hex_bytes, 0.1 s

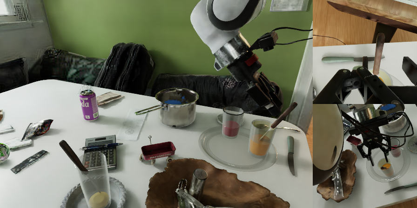R 315 253 489, 58 72 -38, -53 -2 -85, 58. Camera 428, -1 43 90, 100 3 0

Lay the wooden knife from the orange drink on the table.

80080181F8047F8800806
